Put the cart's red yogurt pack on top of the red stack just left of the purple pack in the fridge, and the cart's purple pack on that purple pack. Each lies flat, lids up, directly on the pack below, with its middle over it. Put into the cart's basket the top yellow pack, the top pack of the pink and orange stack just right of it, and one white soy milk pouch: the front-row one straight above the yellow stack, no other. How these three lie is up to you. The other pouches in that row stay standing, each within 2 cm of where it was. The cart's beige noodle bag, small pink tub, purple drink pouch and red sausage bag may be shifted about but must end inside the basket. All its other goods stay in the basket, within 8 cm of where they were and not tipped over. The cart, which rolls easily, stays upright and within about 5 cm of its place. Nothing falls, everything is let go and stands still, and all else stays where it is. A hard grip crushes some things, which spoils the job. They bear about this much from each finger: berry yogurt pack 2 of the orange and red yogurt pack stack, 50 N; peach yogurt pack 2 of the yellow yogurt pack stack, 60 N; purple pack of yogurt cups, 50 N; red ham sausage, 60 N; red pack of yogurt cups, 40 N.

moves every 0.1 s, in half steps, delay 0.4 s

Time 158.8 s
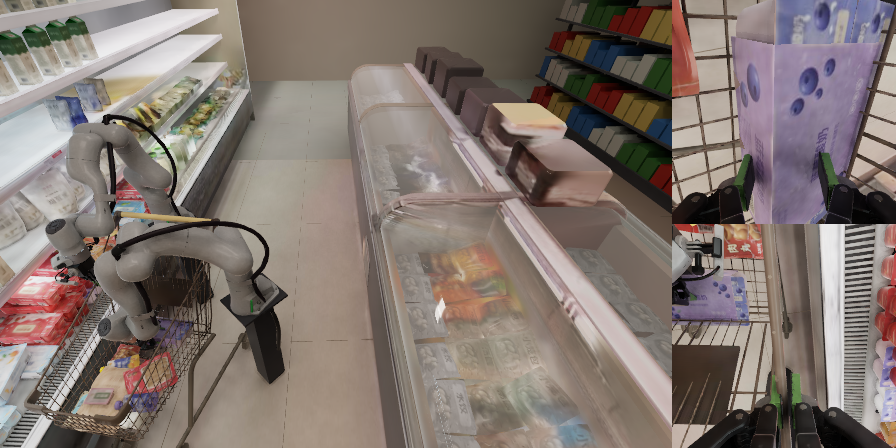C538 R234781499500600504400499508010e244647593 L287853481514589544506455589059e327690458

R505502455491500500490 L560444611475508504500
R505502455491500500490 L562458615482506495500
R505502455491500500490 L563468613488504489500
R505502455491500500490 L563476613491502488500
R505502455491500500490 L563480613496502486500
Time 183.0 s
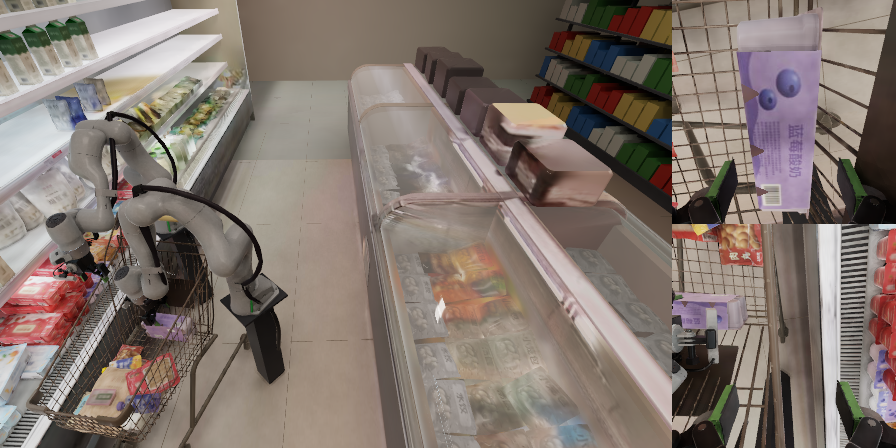C538 R234771498497600500400497506087e245644599 L290836493512599510513488598088e331670499

R462446527502496492500 L489542503
R469450524500496491500 L490536501
R478456520501496489500 L491530500
R484462516501496489500 L491526500
R491468513501494489500 L489524499
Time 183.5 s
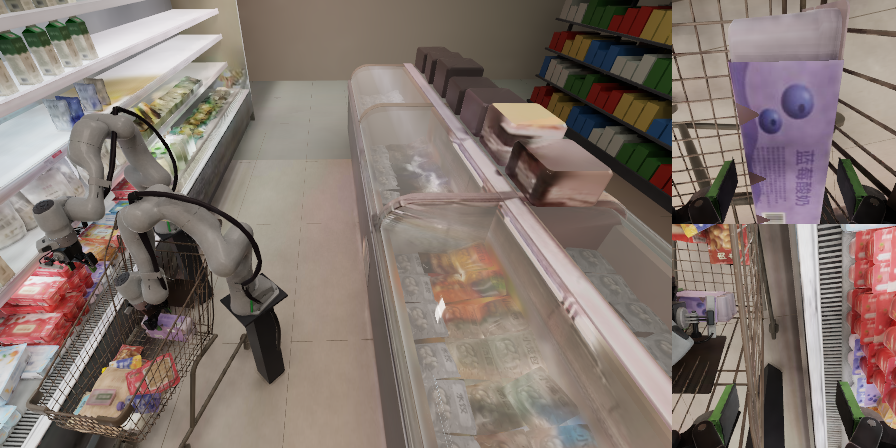C538 R225760501495600500400495507087e246641606 L290844493516598510513488598088e327676499

R497474510501494489500 L489522499
R501478507501494489500 L490522497
R501480507501496489500 L492520498
R501480507501496489500 L492520498
R501480507499496490500 L492518498
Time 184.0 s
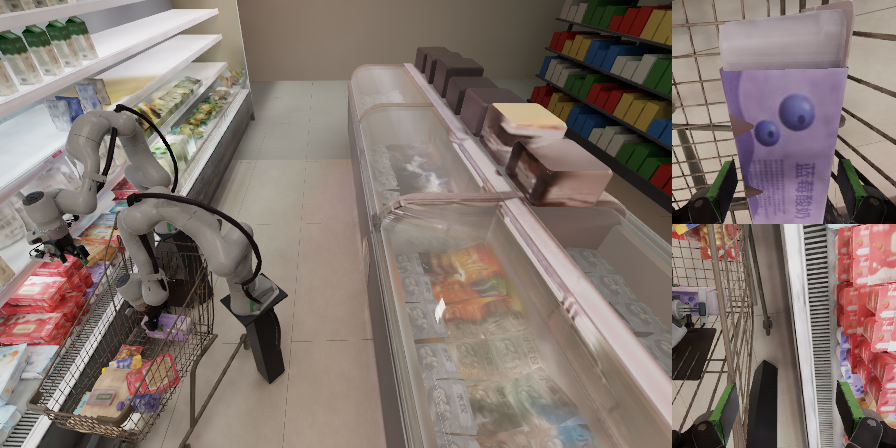C538 R219754504495600500400495507087e247640610 L290846494516598510514488598088e325678500

R502480505499494490500 L492518498
R506484506499494490500 L493516496
R510488506500494488500 L495512497
R513490505501494489500 L497508496
R513492505501494489500
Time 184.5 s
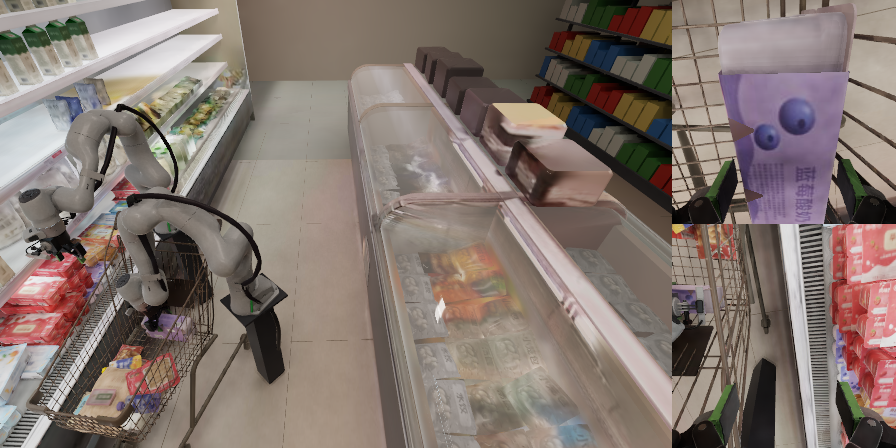C538 R216752505495600500400495507087e247640612 L290847494516598509514488598088e325679500

R512492502501496489500
R512492502501496489500 L500494500
R509492500500496491500 L502494501
R507494499498496495500 L501494503
R504498500 L502494501
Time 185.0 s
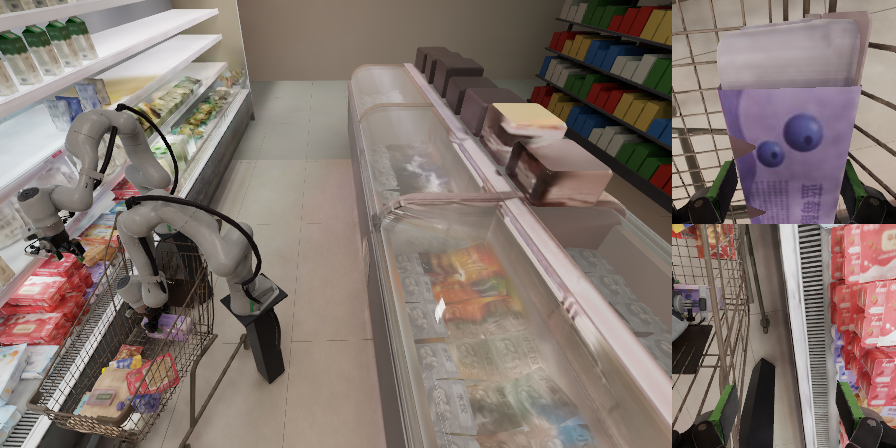C538 R216751505496600500400496507087e247640612 L289849493516598509515489598088e324681500

R504500500 L502494501
R504502500 L502494501
R503502502 L502494501
R503502502 L502494501
L502494501
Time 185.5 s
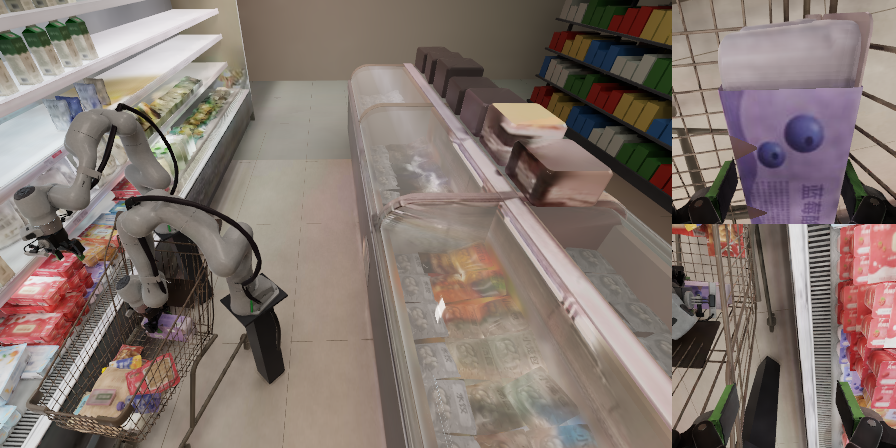C538 R217750505500600500400500505087e247640612 L289849493516598509515489598088e324681499

L502494501
L502496501
L504496500
L504498500
L506498501
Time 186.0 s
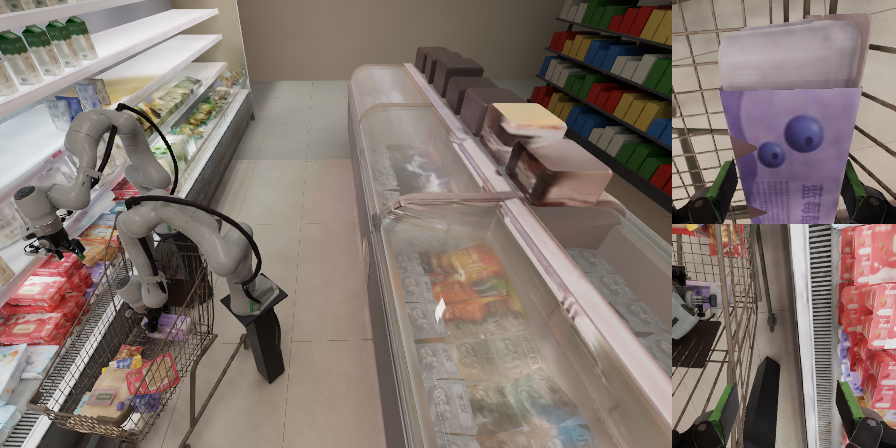C538 R218750505500600500400500505087e247640612 L289849493516598509514489598088e324681499

L506498501
L506498501
L504498500
hold
hold
hold
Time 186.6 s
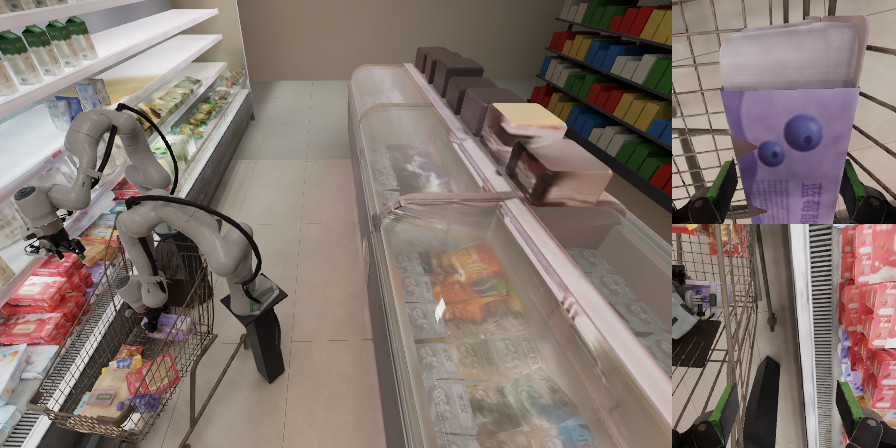C538 R218750506500600500400500505087e247640613 L289848493516598509514489598088e324681499

L500500500500500500471
L500500500500500500471
L500500500500500500472
L500500500500500500487
L498502499500500500491
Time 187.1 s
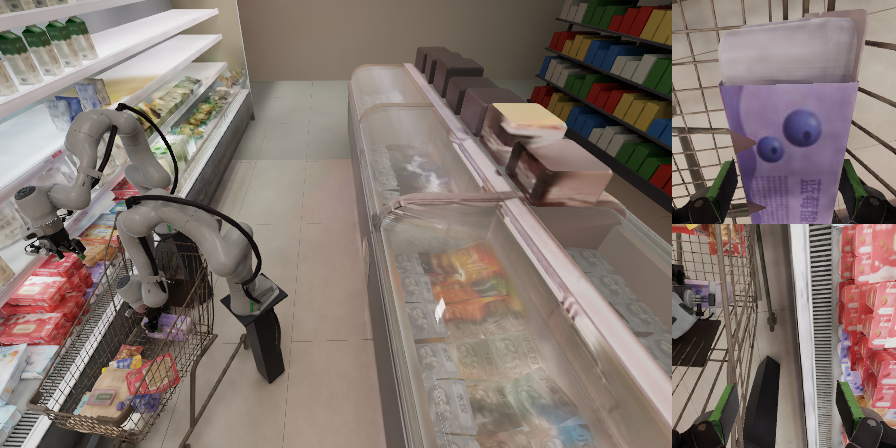C538 R218750506500600500400500505087e247640613 L289848493516598509514489598087e324681499

L498502499500500500491
L498502499500500500491
hold
hold
hold
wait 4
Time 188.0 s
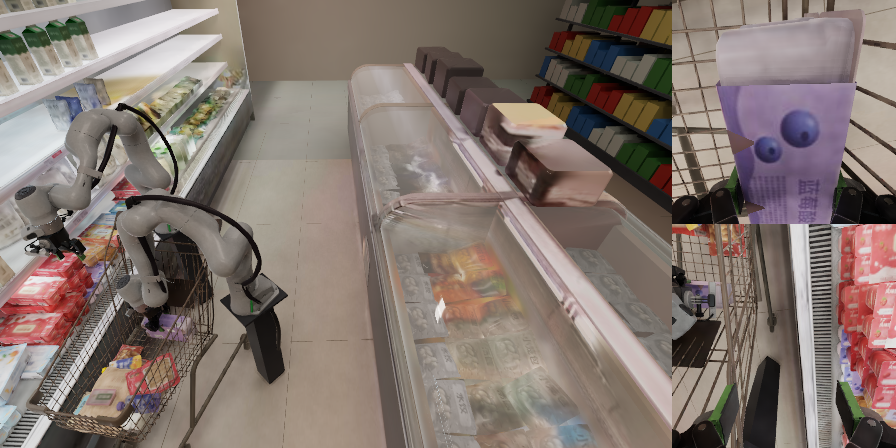C538 R218750506500600500400500505087e247640613 L289848493516598509514488598068e324680499

hold
R492504510504488500500 L499492497
R485508519507476499500 L498484495
R465516547515448497500 L499462490
R447524571523424495500 L499438486
R432528590529404493500 L503400474
R421530598531396494500 L508366465
R415532599531390497500 L516330459
R415534599533388498500 L522304455
R417534600533388498500 L529290452506498501490
R417534600534388496500 L533288449510496503490
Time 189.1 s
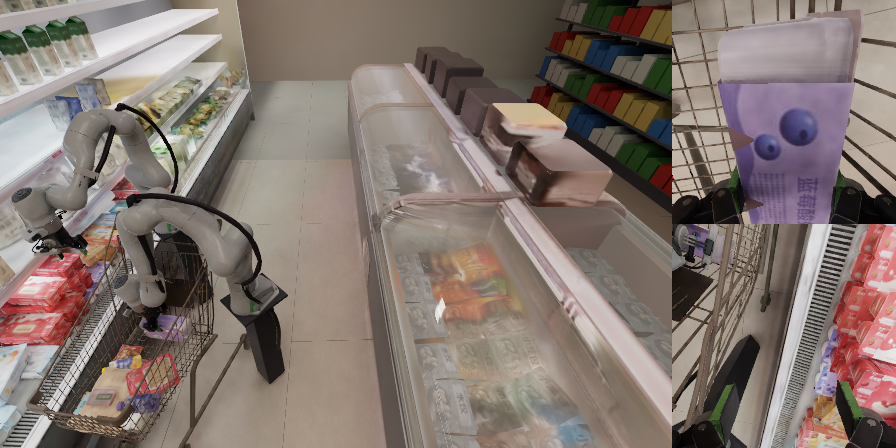C538 R211754517502599510408506462087e246640613 L288843489516598508515489598066e328675498

R415540604533390498500 L531296440519490506490
R416546607530394499500 L530304430529486509490
R416568611525402500500 L524312420536484513490
R420588616519408503500 L518316409541486516490
R422604624514414503500 L510320403544486520490
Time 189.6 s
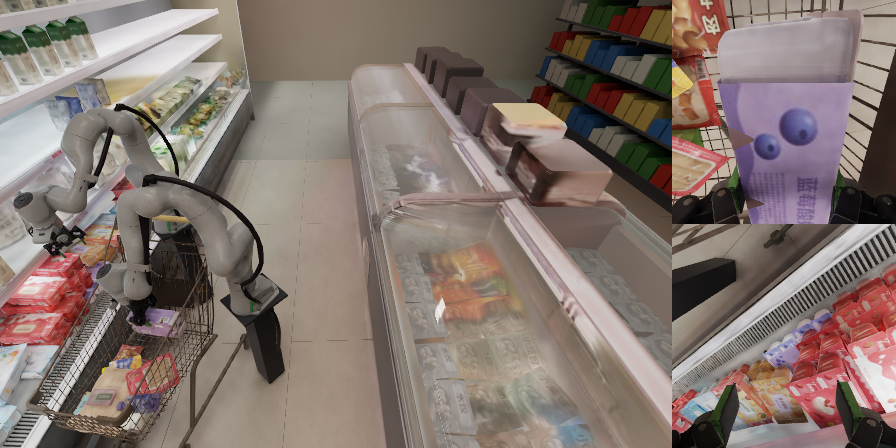C538 R199760533494597525448518416087e244640614 L290815479517598509514488598066e344657495

R428612627511418504500 L503320403546484521490
R429616628510420503500 L485328398547484522490
R431618624509420500500 L469334391549482523490
R431626620510420499500 L450348381550480525490
R431634617513422498500 L437358369552480526490
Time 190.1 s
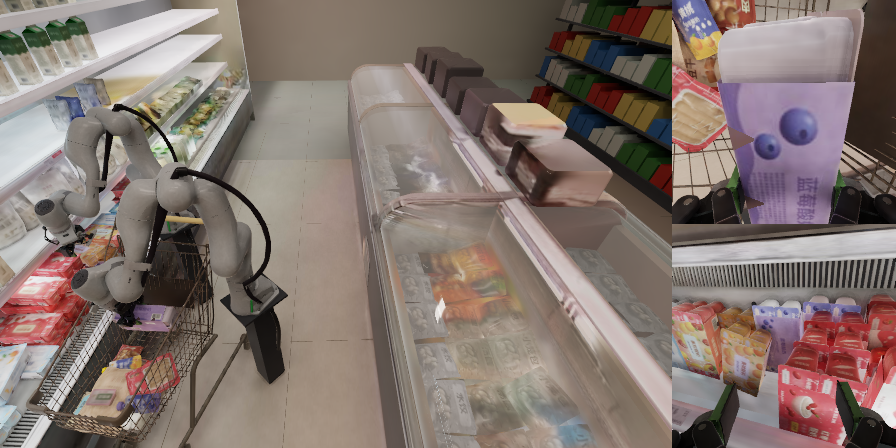C538 R183778555475593528506530405087e241640615 L298783459510594533501467594066e367643483

R428640613514424499500 L432370359551480524490
R428638602514432499500e360574414 L428380350551482524490
R434620582514442499500e372572422 L433420390536490518490e413560422
R417620571523444499500e371584415 L432422392535492519490e418570409
R403622563531446497500 L431414393537490520490
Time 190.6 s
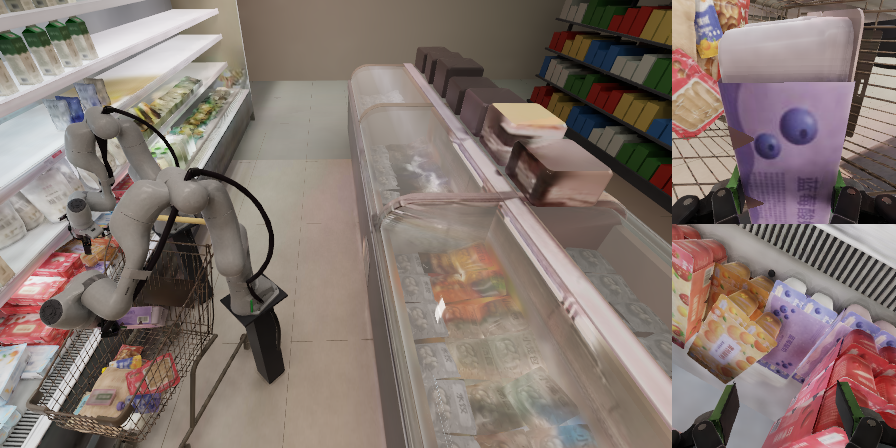C538 R172797577462591516548534419087e231643613 L298757437493580560492440579066e371644474

R396614543540452497500 L434408409538492523490
R393606523542458498500 L443414413530494521490
R406590509534466501500 L451436443521498516490
R417580505526476503500 L455450473513502514490
R435562503519484503500 L456458496509502512490
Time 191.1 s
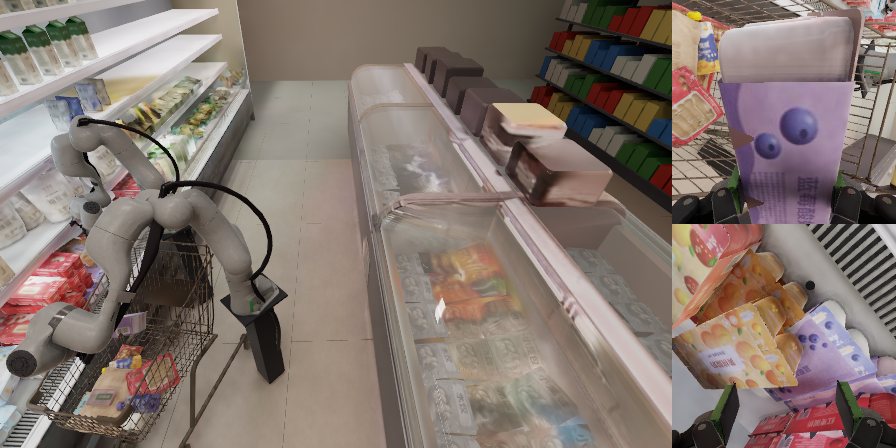C538 R164812590458590514568541440087e216651604 L294746417482566573487425565066e360652462

R447548505514490503500 L458458506509502512490
R459532505511492504500 L461456508509500512490
R466522504509492505500 L464456507509500512490
R472514505507492504500 L470464501508500511490
R472512505507494504500 L480476498505500507490
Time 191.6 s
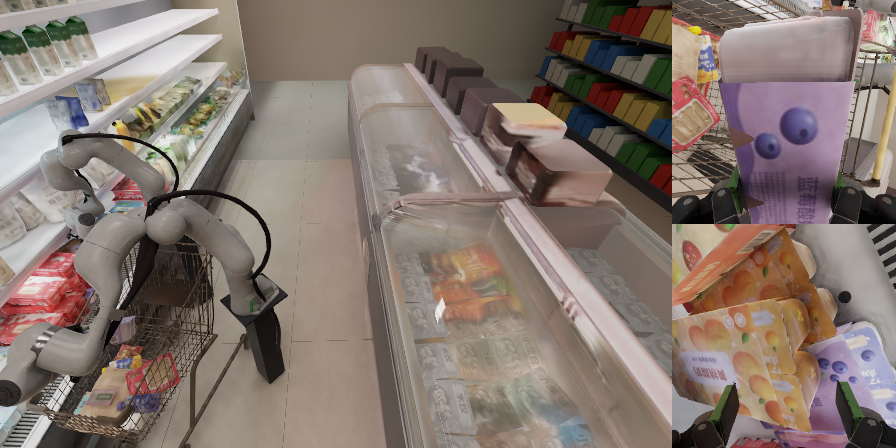C538 R152826592458588521576547456087e205663593 L292742408479560577488420559066e356659453

R474512506507494504500 L490490497
R474512506507494504500 L497500498
R478512506507494504500 L498504499
R485512503506496501500
R492510502
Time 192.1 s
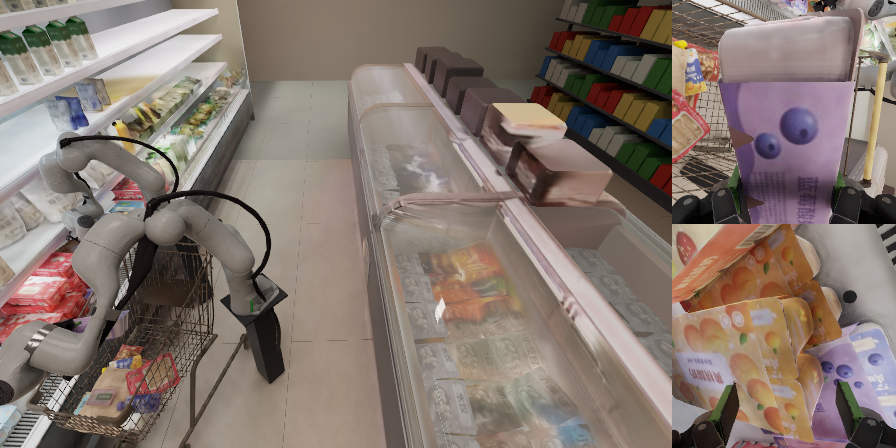C538 R151827592457588522576548457087e204665592 L287736409477556580493417556066e355660452

R497506501
hold
R503496499
R503494499
R503494499
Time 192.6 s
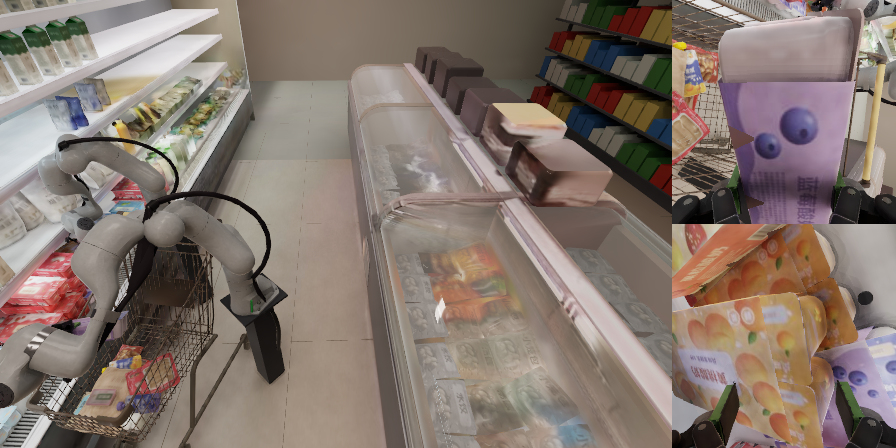C538 R148829593455586523577550461087e203667591 L287737408476555580493417555066e355661451

R503494499
R503494499
R503494499
R503494499
R503494499
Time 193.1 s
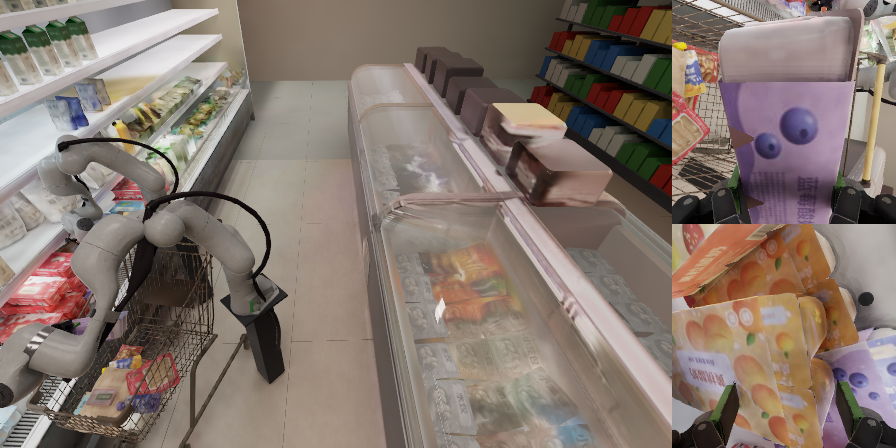C538 R148829593455586524577551461087e202668590 L287737408476555580493417555066e355661451

R502494501
R502494501
R502496501
R503496499
R503496499
R503496499
R504496500
R503496502
R503498502
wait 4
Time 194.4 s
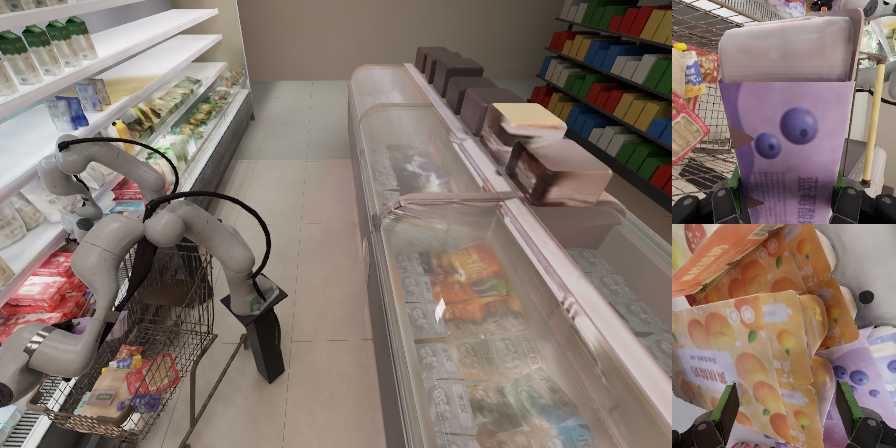C538 R148829593455586524577551461087e203667590 L287737408476555580493417556066e355661451

hold
R500506500
R500514500
R500520500
R500528500
R500540500
R500550500
R497558501
R493564501
R489566496
R485570494
R503572499
R520576502
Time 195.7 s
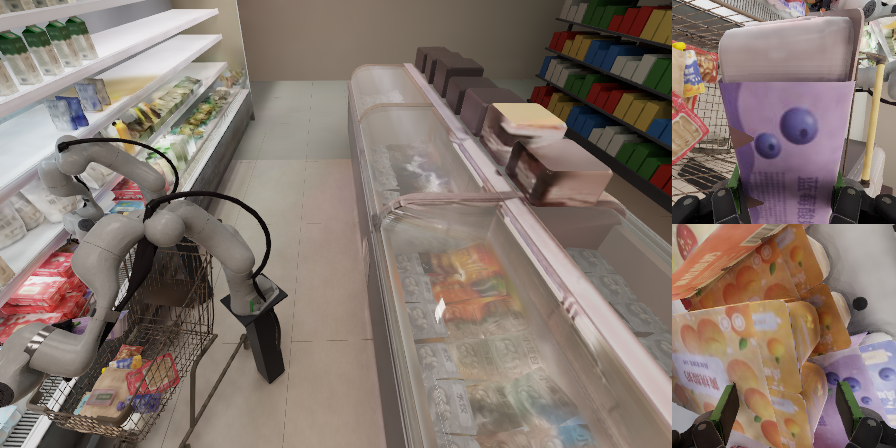C538 R150831593456586525577551462087e202668590 L287737409476555580493417555066e355660451

R538576505
R554578509
R571578512497500494500
R588580514497502489500
R605582517496504486500
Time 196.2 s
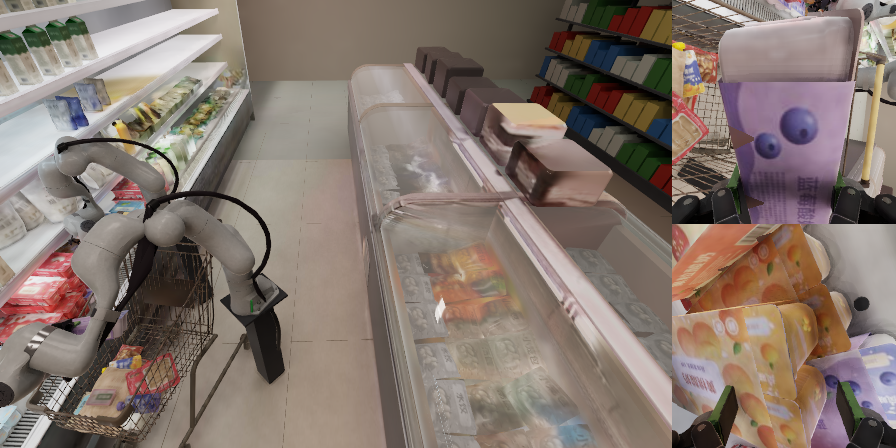C538 R150831593453585524576553462087e202669589 L287737409476555580493417555066e355660451

R619582520495506484500
R617582519495506481500
R630584522494508478500
R622582519493508476500
R622590519493508476500e470554476
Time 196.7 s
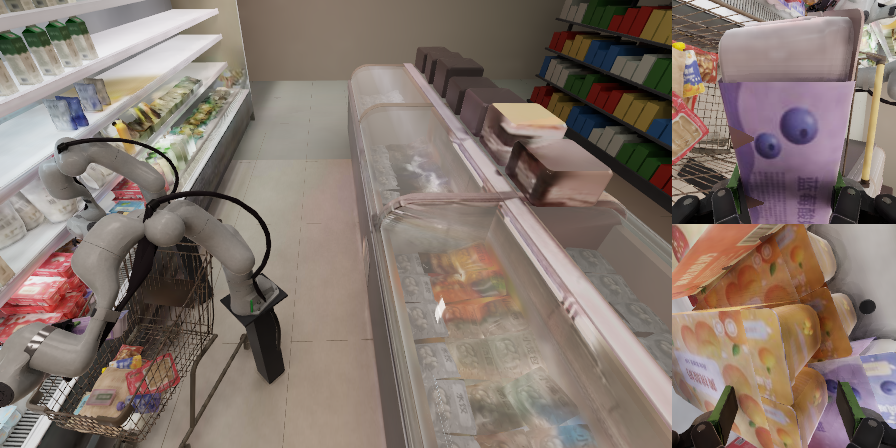C538 R150832594446581524573559465088e202669589 L287737409476555580493417555066e355660451

R616592518492508477500
R612600516492508477500e464564473
R606604515492510477500
R609610514490510476500e457576470
R600608514491510479500
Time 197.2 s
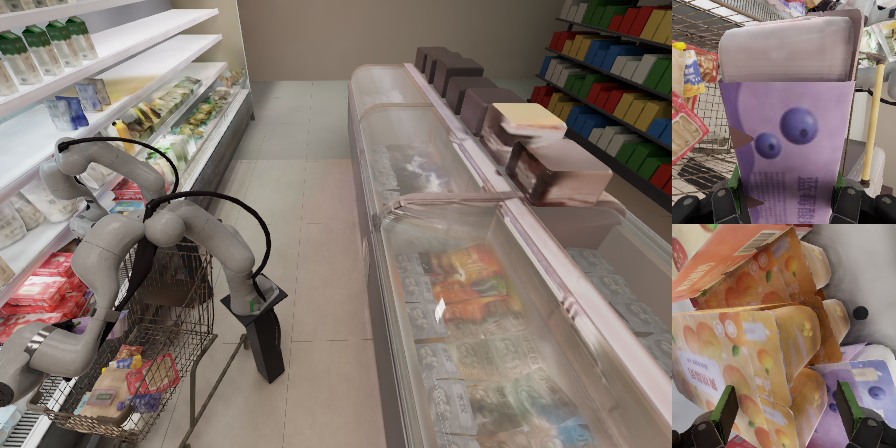C538 R153832594446581524573559466088e203668589 L287737409476555580493417555066e355660452

R606622511489510478500e453584465
R606628511489510478500e451592461
R588622510491508479500e451590464
R587628512491510479500e448596462
R587624512492508477500
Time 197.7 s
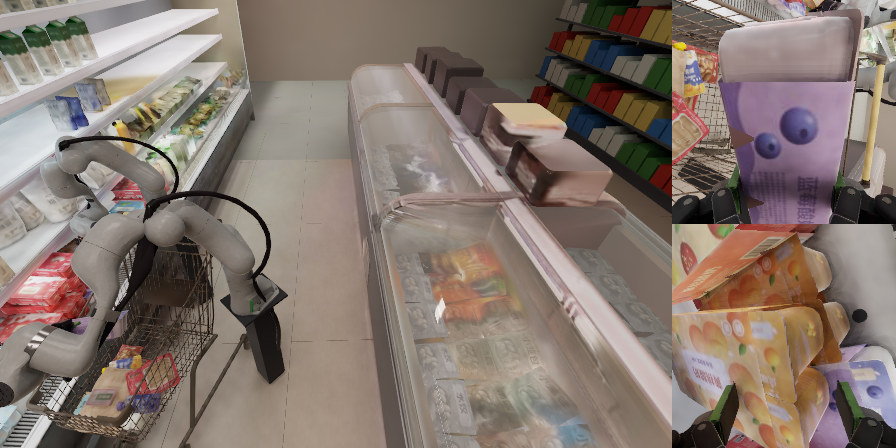C538 R156832595447581524573559466088e203668589 L287737408476555580493417555066e355660452

R587620512494508474500
R500500500500500500500
hold
R500500500
R502502497
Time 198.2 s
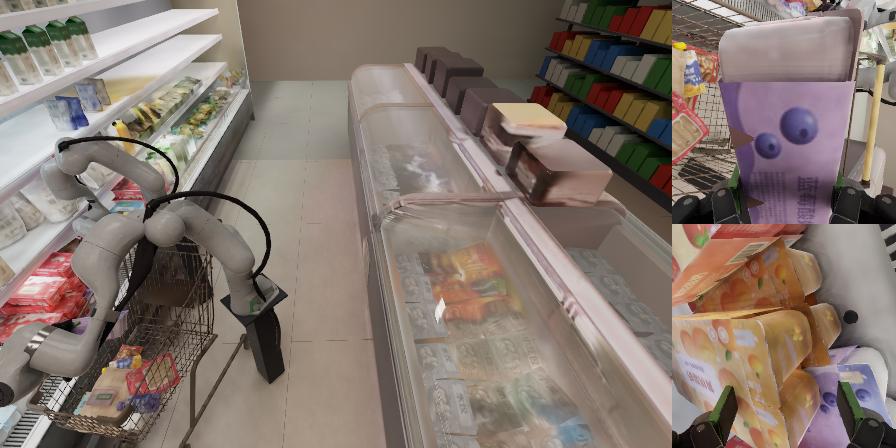C538 R156832595445580523572560465088e203668589 L287737408476555580493417555066e355660452

R503502495
R503502495e494500506
R503502495e494500506
R500498491496504491500
R497492489494506485500
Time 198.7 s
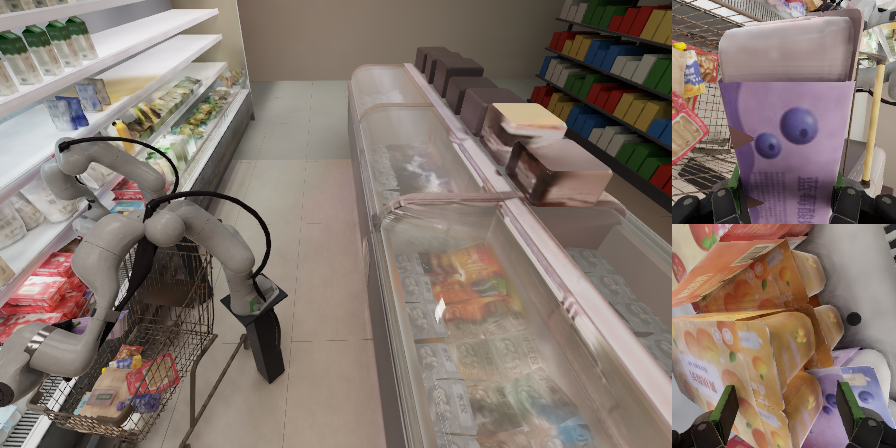C538 R155832595444580524572561466087e204668588 L287737408476555580493417555066e355660452

R490486485493508480500
R479484484492510477500
R476488489493508484500
R478494495495504493500
R485502498
R489506499
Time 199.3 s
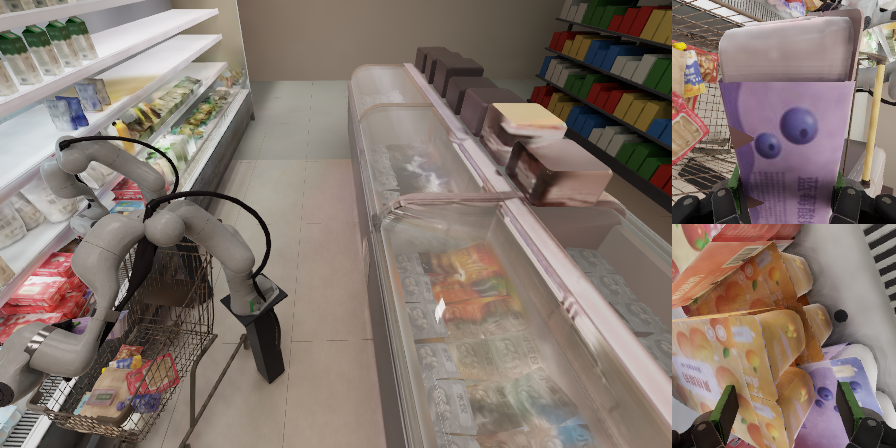C538 R157830594453585524575553461087e204667590 L287737408476555580493417555066e355660452

R489506499
R489506499
R491506500
R493506501
R496508500
R498508499
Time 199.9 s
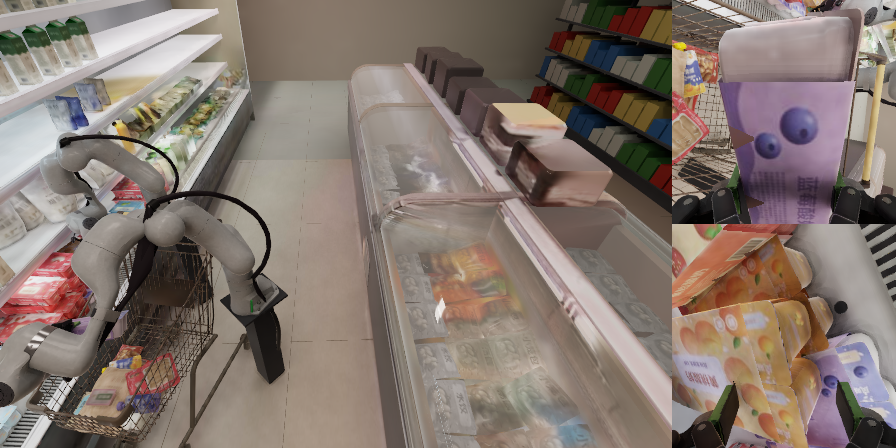C538 R155829593456587523576550459087e204665592 L287737408476555580493417555066e355660452

R501508498
R501508498
R503508499
R502508501
R500506500
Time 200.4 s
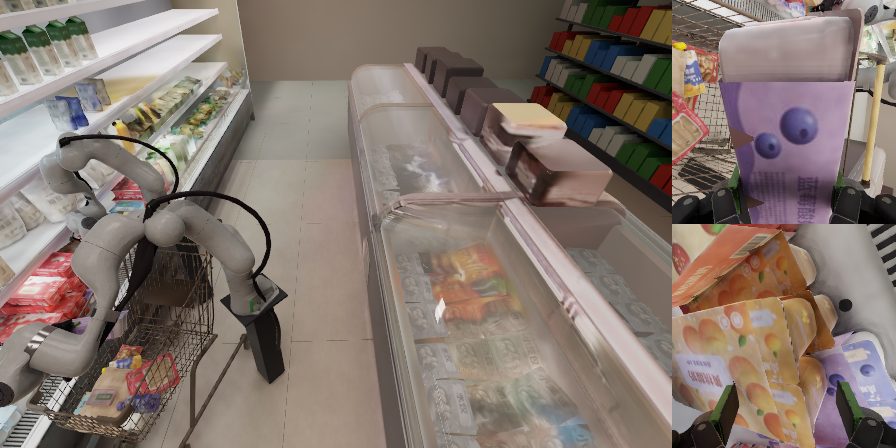C538 R154829593456587523576550458087e203665593 L287737408476555580493417555066e355660452

hold
hold
hold
hold
R500502500
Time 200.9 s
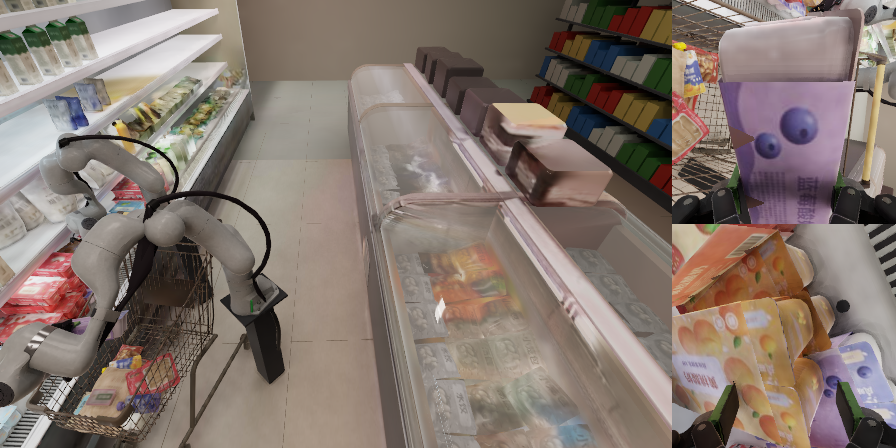C538 R154830593456587523577550459087e202666593 L287737408476555580493417555066e355660452

R500510500
R500518500
R500524500
R500532500
R497536501
R497546501
R499556502
R499560502
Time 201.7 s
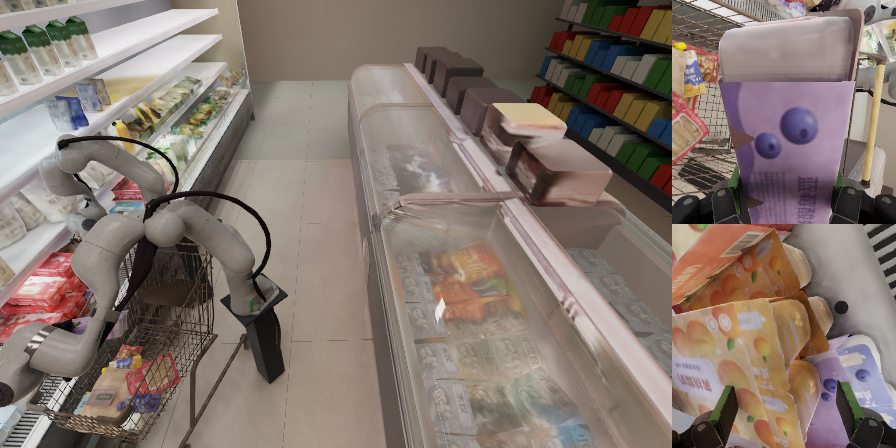C538 R154831593457587523577549459087e202667592 L287737408476555580493417555066e355660452

R499566502
R513562505
R526558507
R538554510
R551552512499498493500
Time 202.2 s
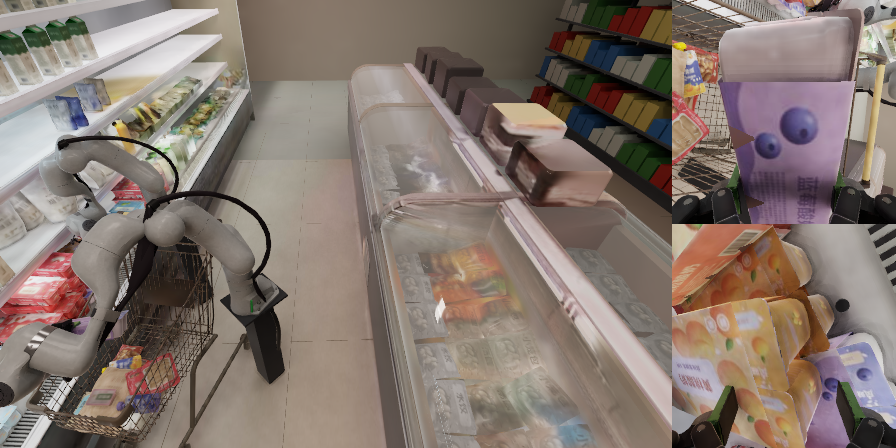C538 R154831592455586524575551458088e201667592 L287737408476555580493417555066e355660452

R563550514499500493500
R575550517500500491500
R586550518499500490500
R599552520500502488500
R611552523498502487500
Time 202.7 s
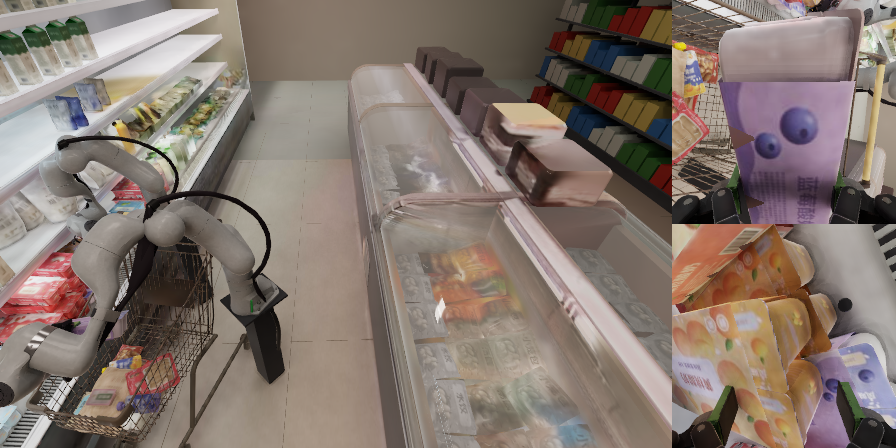C538 R154832592453585523574553459088e201668592 L287737408476555580493417555066e355660452

R622552524497504485500
R632550525496504482500
R640548527497504480500
R636550527497504480500e497518480
R633552528497504480500
